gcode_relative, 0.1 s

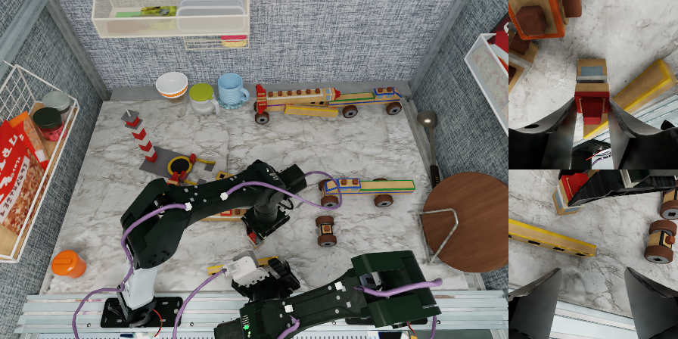R 83 -27 79, 89 2 -46, 28 -82 50, 69. L 182 14 52, -2 -1 -100, -78 -62 2, 31. Camera -117 3 859, 54 1 -84, -1 -100 -2

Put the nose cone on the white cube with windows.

T1 G91 G1 X0.0 Y0.0 Z0.0 A0.0 B0.0 C0.0 S70.0
T2 G91 G1 X-0.2 Y-0.1 Z-4.4 A0.2 B0.0 C0.0 S0.0
